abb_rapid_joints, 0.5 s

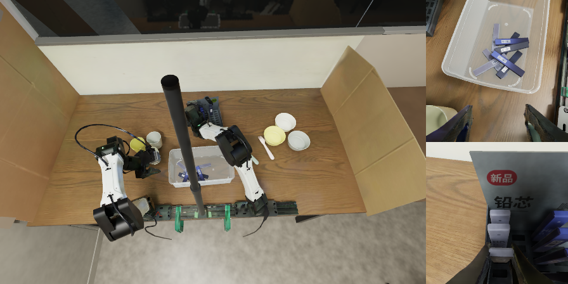R joints 36 127 87 6 20 14, 519 48 87, 81 17 -55, 20 -98 -1, 18. L joints 20 64 54 -83 42 96, 172 196 181, 18 -64 -75, -96 -28 0, 51. Camera -166 -43 1007, 48 -2 -88, -4 -100 0
T_ROB_R: MoveAbsJ [36.1,127.3,86.6,5.7,19.8,13.6], vmax, fine, tool0;
T_ROB_R: g_MoveTo 17.9;
T_ROB_L: MoveAbsJ [19.7,63.5,53.7,-83.3,41.9,96.3], vmax, fine, tool0;
T_ROB_L: g_MoveTo 51.4;

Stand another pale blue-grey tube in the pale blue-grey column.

T_ROB_R: MoveAbsJ [38.1,131.4,93.4,1.1,23.7,17.0], vmax, fine, tool0;
T_ROB_R: g_MoveTo 4.2;
T_ROB_L: g_MoveTo 52.2;
